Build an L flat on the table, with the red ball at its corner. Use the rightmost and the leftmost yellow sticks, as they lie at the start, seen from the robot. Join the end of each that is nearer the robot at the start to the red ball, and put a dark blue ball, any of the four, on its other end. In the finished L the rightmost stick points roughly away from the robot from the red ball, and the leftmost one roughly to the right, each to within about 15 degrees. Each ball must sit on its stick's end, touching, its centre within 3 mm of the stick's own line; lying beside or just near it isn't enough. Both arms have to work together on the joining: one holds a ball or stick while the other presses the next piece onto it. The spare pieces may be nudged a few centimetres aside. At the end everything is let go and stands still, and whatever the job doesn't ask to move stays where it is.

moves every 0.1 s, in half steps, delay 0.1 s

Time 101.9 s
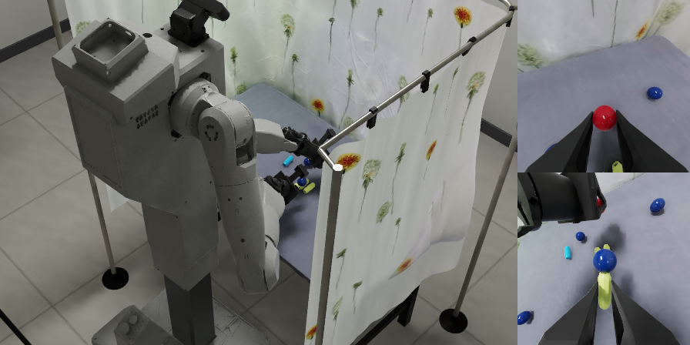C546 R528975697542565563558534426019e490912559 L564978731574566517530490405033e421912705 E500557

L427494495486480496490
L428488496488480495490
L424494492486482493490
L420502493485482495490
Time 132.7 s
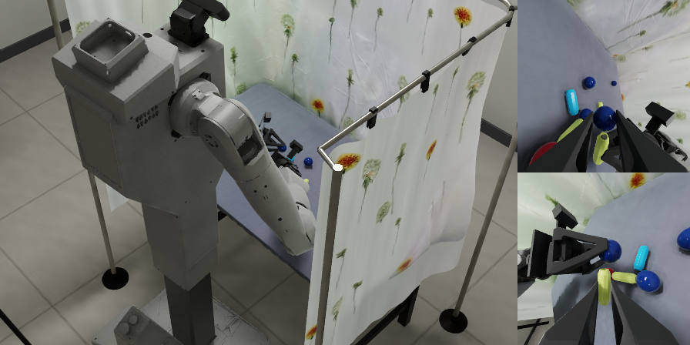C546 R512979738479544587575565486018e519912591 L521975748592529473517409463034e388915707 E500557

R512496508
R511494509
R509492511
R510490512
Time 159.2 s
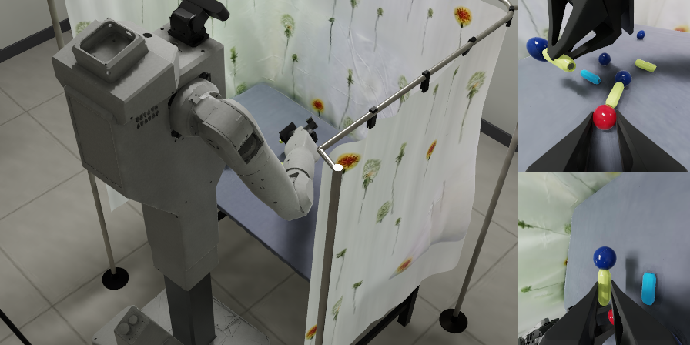C546 R523978764472564572558571460018e517911623 L507992749589546492492499400033e374908719 E500557

L502490509488498505490
L504486510485498505490
L505484512484498506490
L505484512485496507490
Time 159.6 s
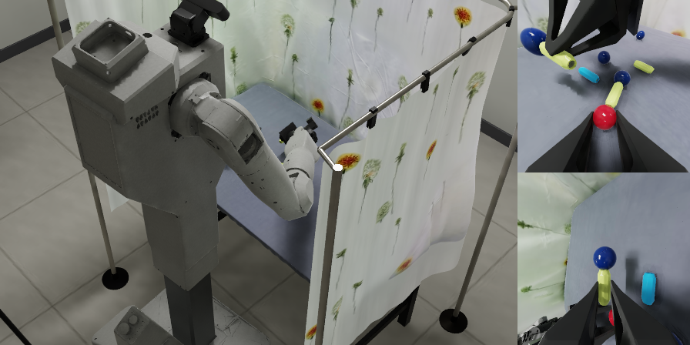C546 R523978764472564572558571460018e517911623 L507992748586549488493489401033e375907720 E500557

L506482513485496505490
L507482515484496506490
L509482513483498504490
L512480516483498504490
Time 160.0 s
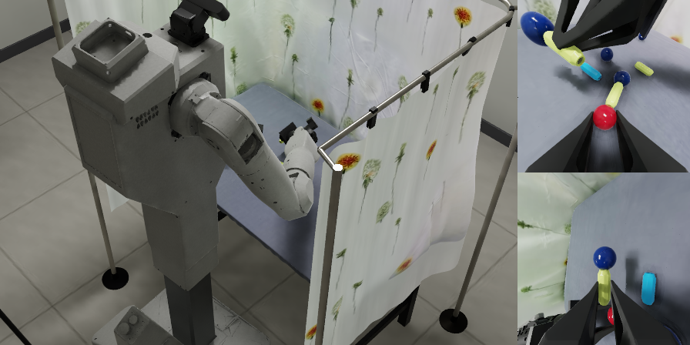C546 R523978764472564572558571460018e517911623 L507992749583553484496477403033e376907721 E500557

L513480518483496504490
L512482516484496506490
L512480514483496504490
L512480514481496506490
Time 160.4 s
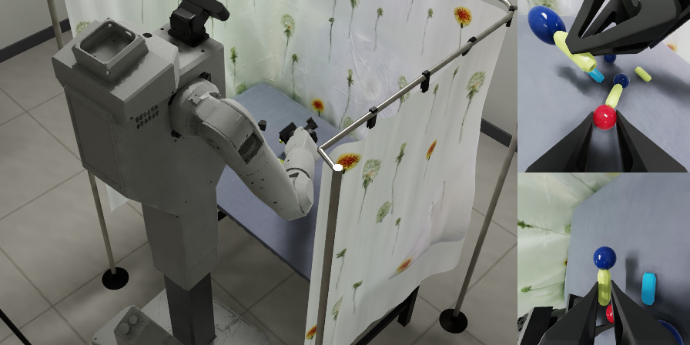C546 R523978764472564572558571460018e517911623 L509990751581555478499465406033e379907722 E500557

L512482514481496506490
L513480515481496506490
L513480515481496506490
L513480515481496506490
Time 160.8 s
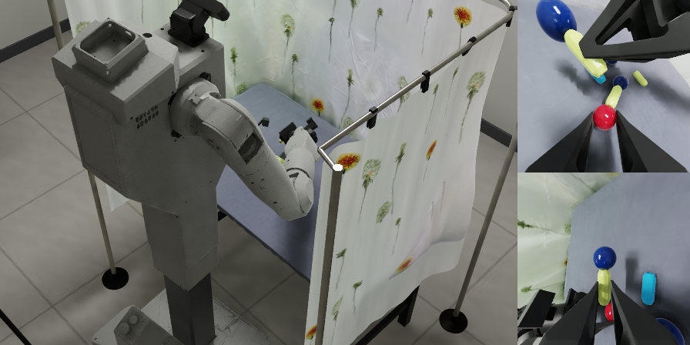C546 R523978764472564572558571460018e517911623 L510989752577557472503452412033e382906724 E500557

L514482517481496506490
L514482517481496506490
L514480517481496506490
L513480515484496503490
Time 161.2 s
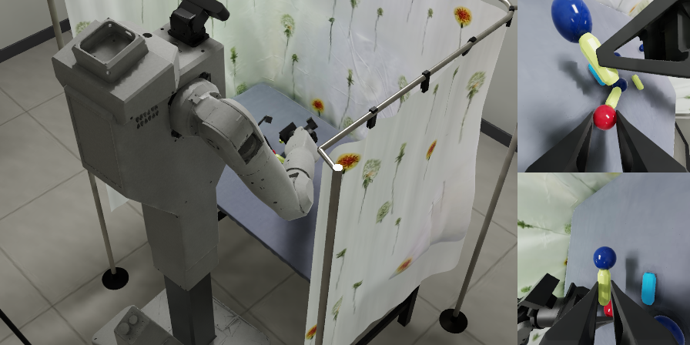C546 R523978764472564572558571460018e517911623 L511988753574557466509441420033e386906725 E500557

L512482514489496502490
L508486509493498501490
L507488505
L505488506
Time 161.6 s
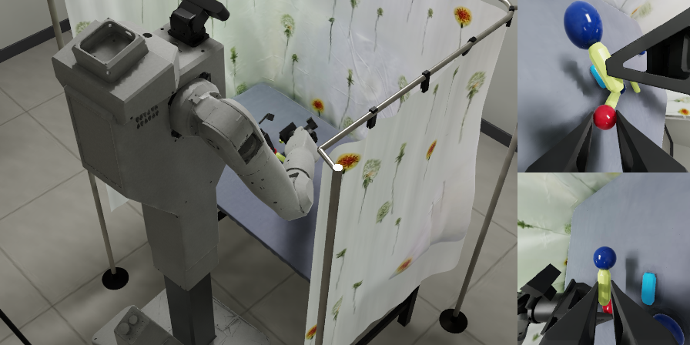C546 R523978764472564572558571460018e517911623 L512987754573557462512436424033e389906726 E500557

L505488506
L504488505
L504490505
L501492504
L501494502
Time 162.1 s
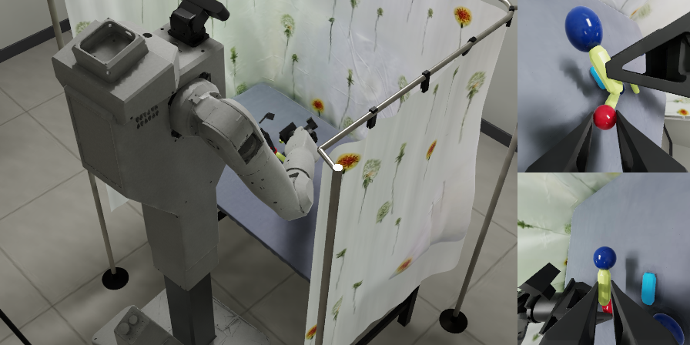C546 R523978764472564572558571460018e517911623 L512987755573557462511435425033e389906726 E500557

L501494502
L501496502
hold
L498496501
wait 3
R502502509
R507508518
R511516528
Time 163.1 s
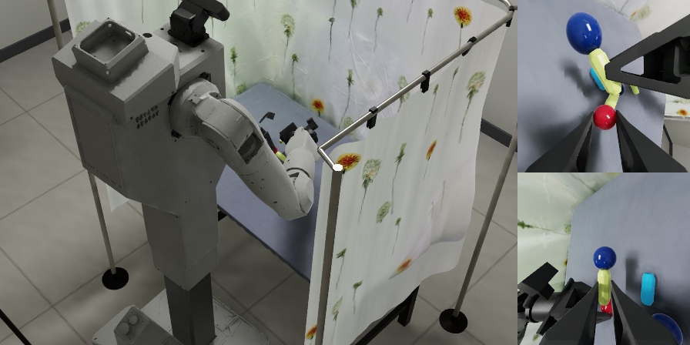C546 R524979764472564572557571459018e517910624 L512986755574556462511435425033e389905726 E500557

R506514534
R499512533
R497504521
R496506511
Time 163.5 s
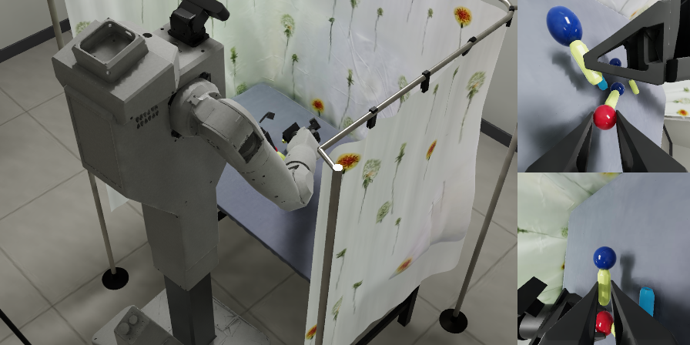C546 R526982769472564572557571459018e517908631 L512986755574556462511435425033e389905726 E500557

R492510507
R493510504
R486502499
R486496496
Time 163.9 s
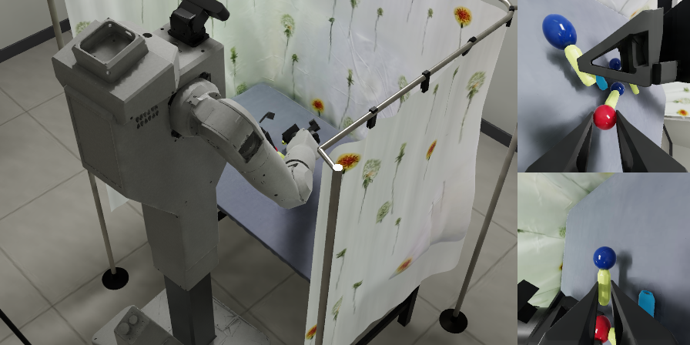C546 R525984769472564572557571459018e516908633 L512986755574556462511435425033e389905726 E500557

R487496491
R488500489
R494504487
R498502491
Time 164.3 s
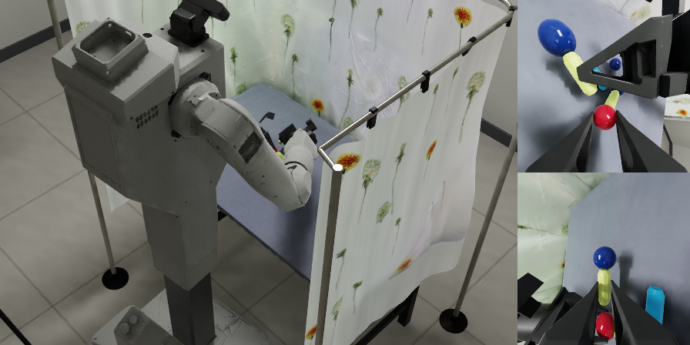C546 R522984768471563572557572460018e515909631 L512986755574556462511435425033e389905726 E500557

hold
hold
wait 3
R492502494
R487506491
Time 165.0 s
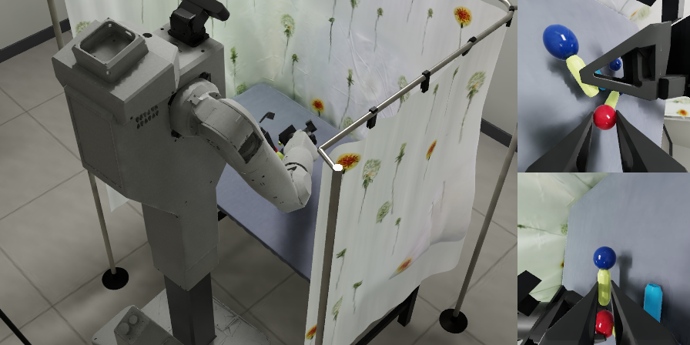C546 R522984768471563572557572460018e515909630 L512986755574556462511435425033e389905726 E500557

R488508489
R491506489
R493504492
R493500492
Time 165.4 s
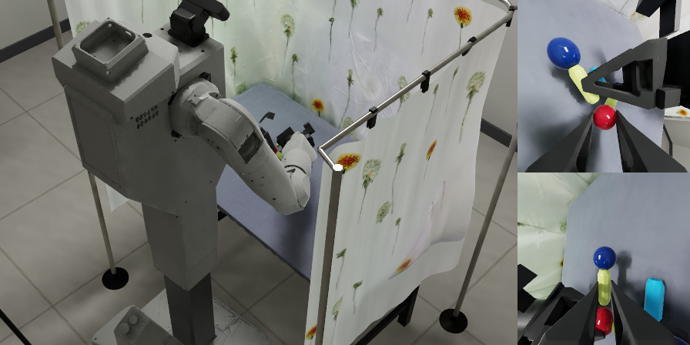C546 R520985766471563572557572460018e514910628 L512986755574556462511435425033e389905726 E500557

R492500491
R491500487
R491502487
R491502487
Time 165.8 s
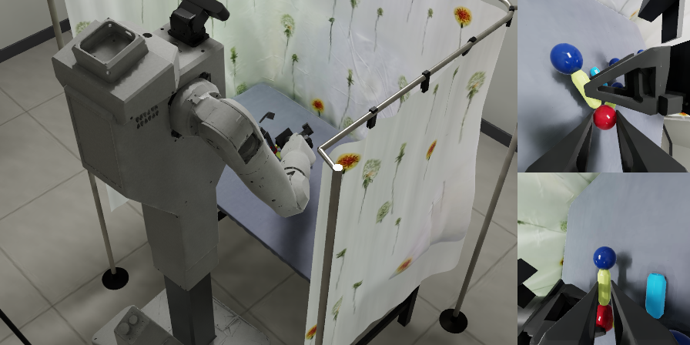C546 R519985765472563573557572460018e514911627 L512986755573556462511435425033e389906726 E500557

R494502490
R495502494
R497500497 L501496502
R497500497 L501496502
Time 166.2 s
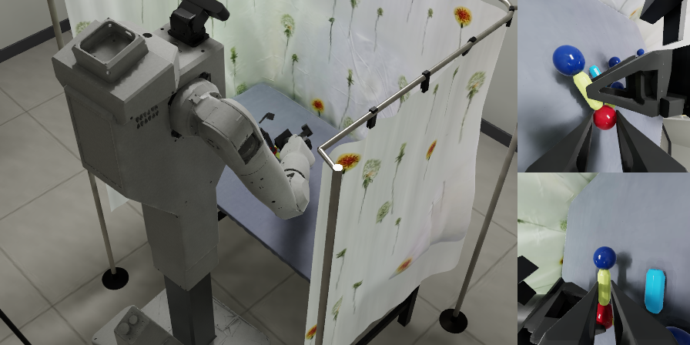C546 R518986764472563573557572460018e514911625 L512987754573556462511435425033e389906726 E500557

L503496503
L503496503
L501496502
L501496502
L501496502
L500496500
L502496499
L500496500
hold
L500496500502500499514
L502498499500500500514
L500498500500500500511
R503494503
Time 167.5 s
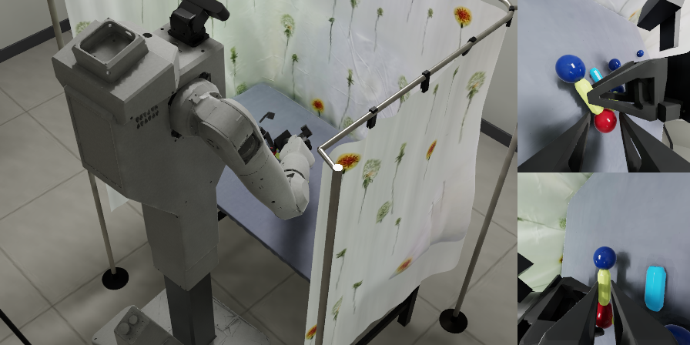C546 R518986763471563572557572460018e514911625 L512986755574556463511435425044e389906726 E500557

R504492505
R504494505
R503494503
R503494503
R503494503
R501496502
R501494502 L497496500
R500496500 L490488504
L481482509500498500500
L472476511506490500500
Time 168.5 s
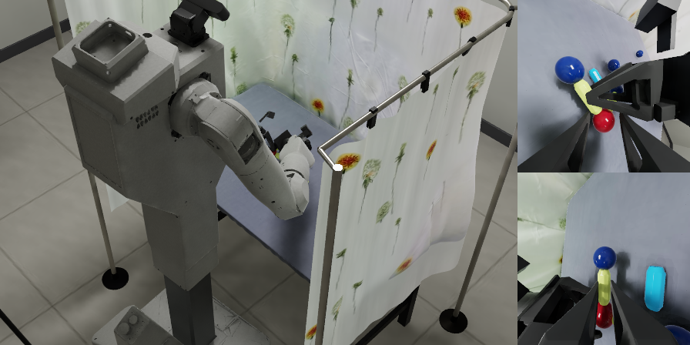C546 R518986763471563572557572460018e514911625 L512985755574556462511435425045e388905726 E500557

L465476509511484501500
R498500501497500497490 L465478490513478500500
R498502501495500494490 L467484481516472500500
R495504504487500488490 L470484471518470500500
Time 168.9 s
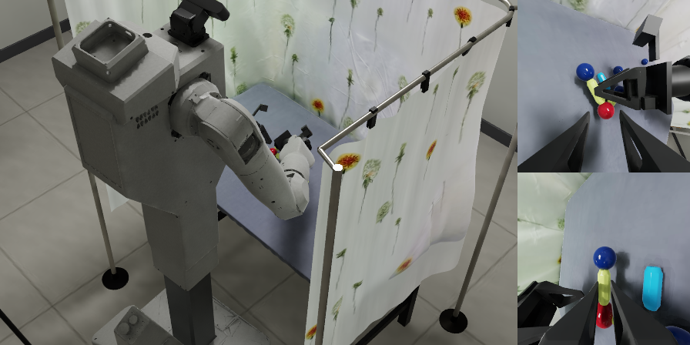C546 R518987763473565571558570459018e513911625 L507979760578559480523443421045e377906722 E500557

R492504507481500482490 L474484467518470500500
R486494512490498488490 L485490471509484498500
R482490516492498491490 L488490476506486498500
R489500509487500488490 L489484494513480500500
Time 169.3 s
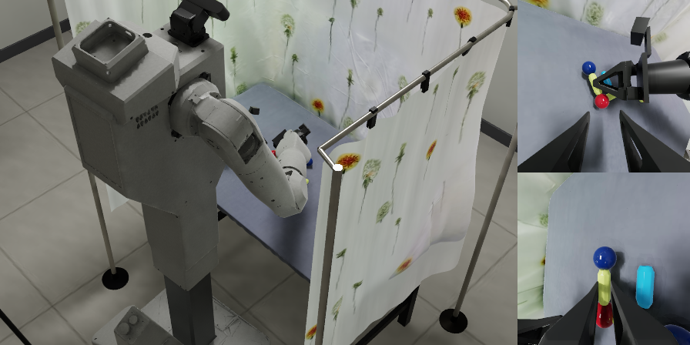C546 R519989762481574564564559451018e513911627 L502978755580560500537452421045e366909712 E500557

R492502507485500486490 L493474492513480497500
R488496510493498492490 L496490477506490498500
R489496509495498494490 L494496481504490499500
R494500505491500492490 L494490490508488501500
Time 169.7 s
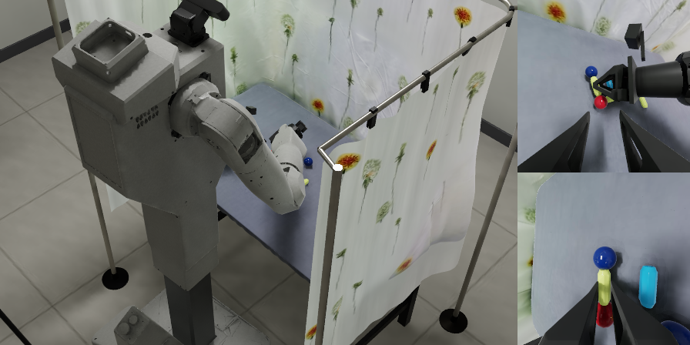C546 R518990763487580558569550447018e511911630 L501975754580559513545457422045e362910706 E500557

R494502505488500489490 L492484494510486499500
R490498506493500492490 L497488487506490498500
R489496509497500497490 L497496487504494499500
R494498505497500497490 L496494493503494500500
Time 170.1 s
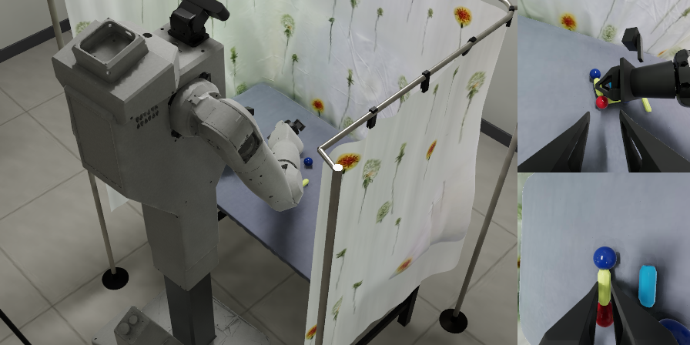C546 R518991764492584553571542444018e510911632 L500973754578558523552461424045e361911702 E500557

R497498503 L499492498
R495496504 L502494496
R494496502 L502496496
R494496502 L500496497
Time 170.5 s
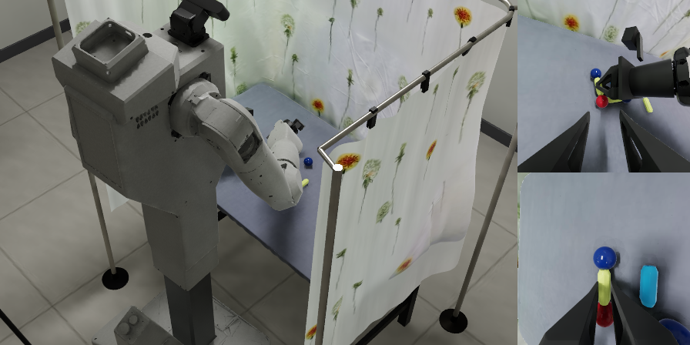C546 R518991764493585552571541443018e509911633 L499973754577558525553462424045e360911700 E500557

R496496501 L502496499
R496498501 L502496499
L502496499
hold
hold
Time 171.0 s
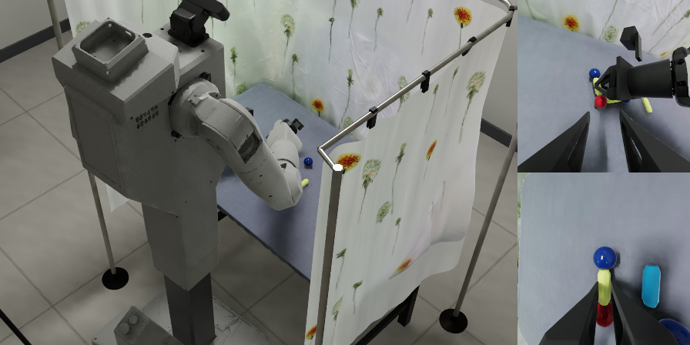C546 R517991764493585552572541443018e509911633 L499973753577558526553462425045e360911700 E500557

hold
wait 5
R502496499500500500515
R500496500500500500515
R500498500500500500512
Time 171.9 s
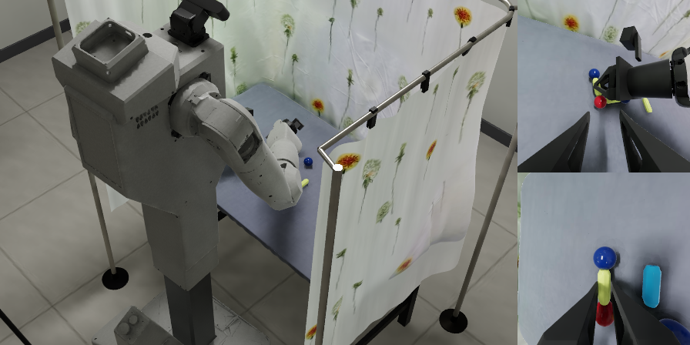C546 R517991764493585552572541443025e509911633 L499973753577558526553462425045e360911700 E500557

R503498500
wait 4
R500496500
R500494500
R500494500
R502486493
R501476489
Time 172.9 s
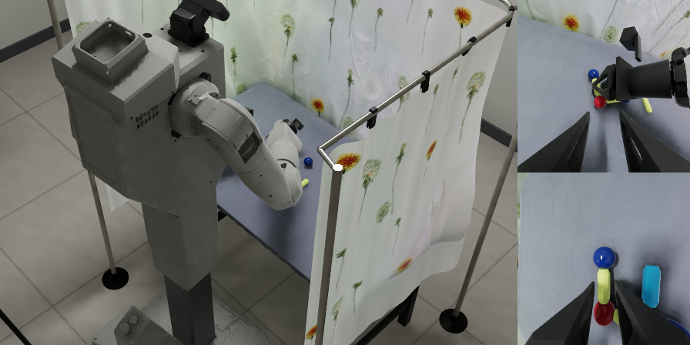C546 R517990764493585552572541443031e509911633 L499973753577558526553462425045e360911700 E500557

R502462475503502497500
R506458461503504495500
R505456448511510488500
R504452441516514481500
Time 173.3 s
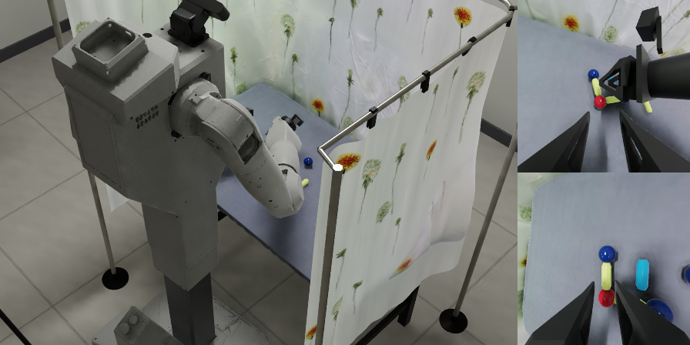C546 R518982761498583555572540443031e510913625 L499973753577558526553462425045e360911700 E500557

R501452433519514476500
R501452431520516475500
R500456436520516477500
R500460445517512480500
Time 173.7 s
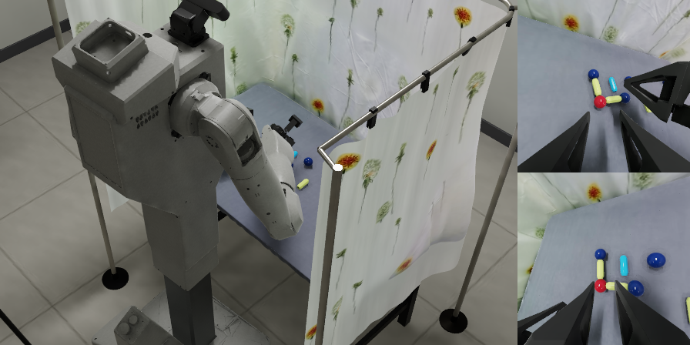C546 R520971750518573566572536440031e509916608 L499973753577558526553462425045e360911700 E500557

R499476462509508487500
R500484476505506493500e485500471
R501490489
R499494496
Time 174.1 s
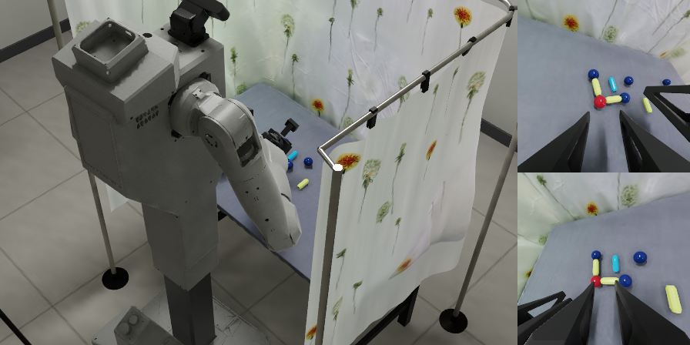C546 R520967743528567569572533439031e507917598 L499973753577558526553462425045e360911700 E500557

R494498500
R496496501
R496496501
R496496501
R497496500
R497496500
hold
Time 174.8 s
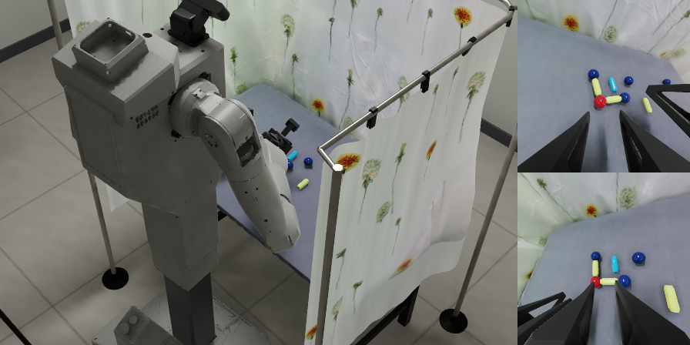C546 R520966743528566569571534439031e506917598 L499973753577558526553462425045e360911700 E500557

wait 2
L498502501495498497500
L495506504489496494500
L492514509480494486500
L488522513473490484500
L483530514470488484500
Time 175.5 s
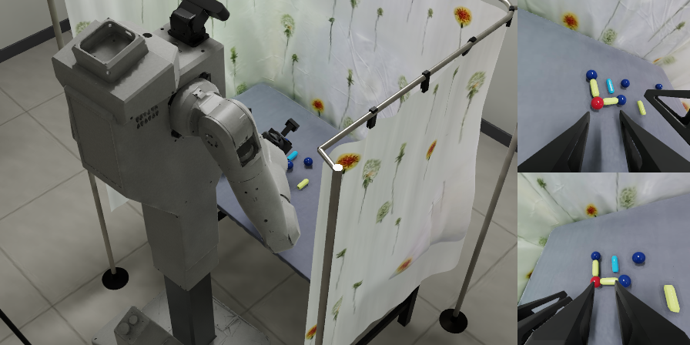C546 R520966743528566569571534439031e506917598 L499973754581554522552450430045e361912699 E500557

L485528510469490482500
L491518505482494489500
L491516508485494492500
L494514508481494487500
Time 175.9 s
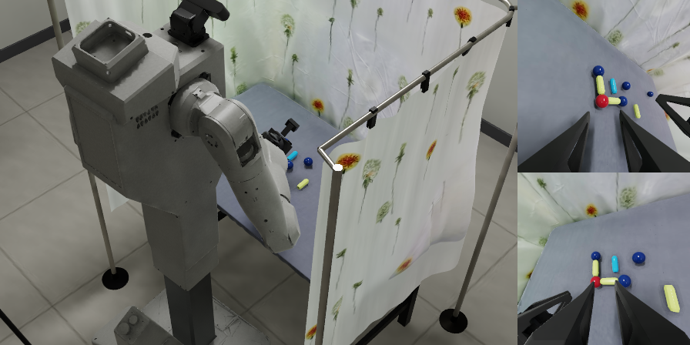C546 R520966743528566569571534439031e506917598 L497978756585549518550434444045e362913696 E500557

L494512508478494487500
L492512507488496495500
L494508505490496495500
L495508507488496492500
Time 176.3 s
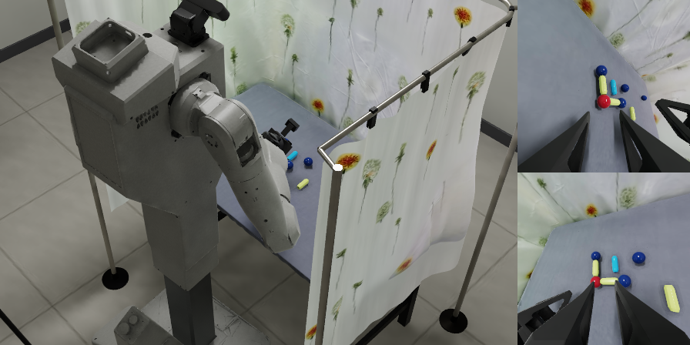C546 R520966743528566569571534439031e506917598 L496980758588544517547425453045e364914695 E500557

L495512507484494490500
L494512502488496495500
L497504503492498497500
L498502501495500497500
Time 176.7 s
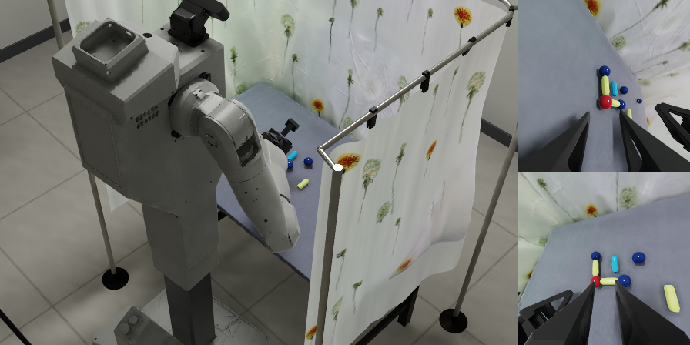C546 R520966743528566569571534439031e506917598 L495982759590541516544419461045e365914694 E500557

L498500504
L497502503
hold
L500496503
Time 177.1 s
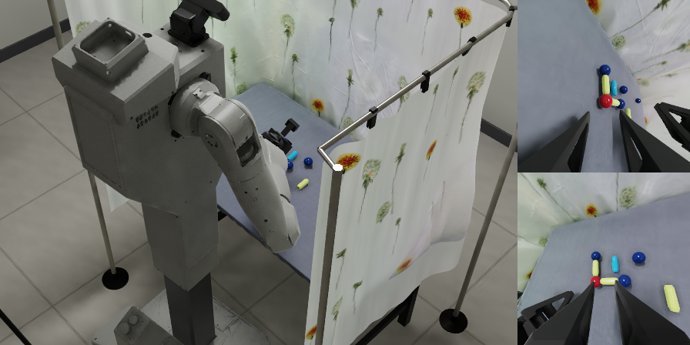C546 R520966743528566569571534439031e506917598 L495983759590541515543418462045e365914693 E500557

L500496503
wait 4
R495500491502500496500
R487502482502500493500
R474516467502498487500
R471526454504500483500
R470536447503500482500
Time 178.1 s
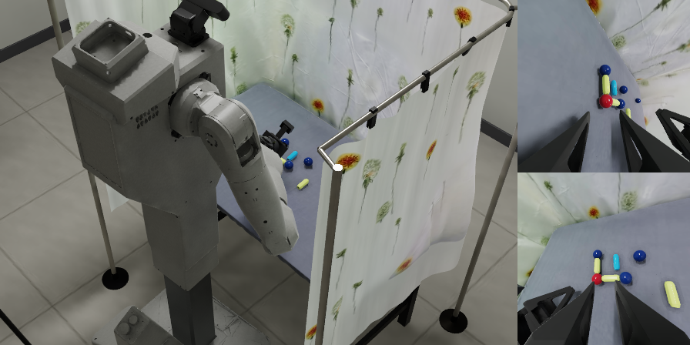C546 R516967740532562572574531440031e504917594 L494983759590541515543418462045e365914693 E500557

R469540445501500480500e466500455
R474540451503500479500e462502462
R473544457503500485500
R480534470502500490500
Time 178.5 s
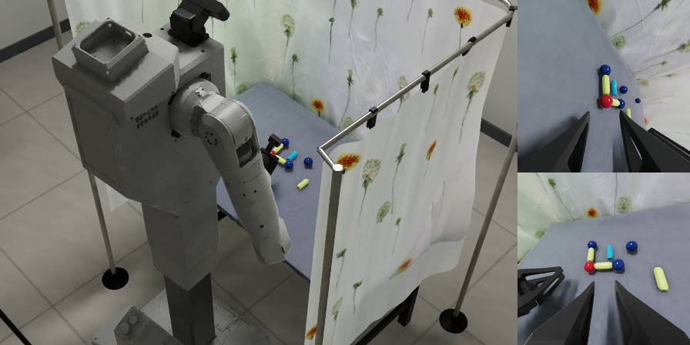C546 R510974731541554573577522440031e500918587 L494983759590541515543418462045e365914693 E500557

R486524481502500490500
R495520485502500490500
R494520487501500492500
R494518487501500492500e476500494
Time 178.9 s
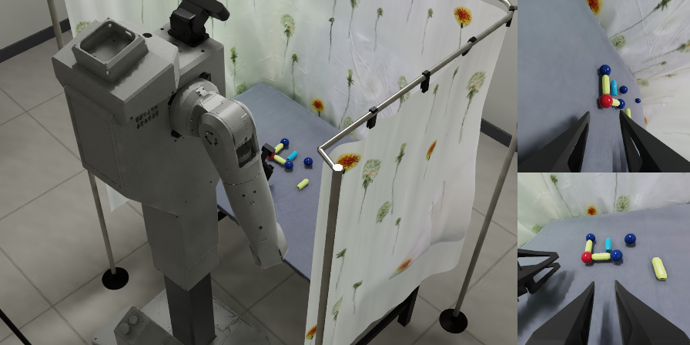C546 R507979727545550574579518441031e497918585 L494983759590541515543418462045e365914693 E500557

R491516489e474500494
R491512492
R495510494500500497500
R500508494
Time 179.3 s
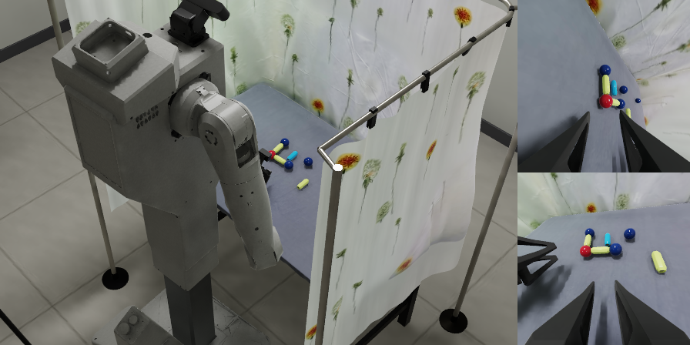C546 R505982725546549574579515441031e493918584 L494983759590541515543418462045e365914693 E500557

R500512494500500494500
R499512496
R497508497
Re489498499
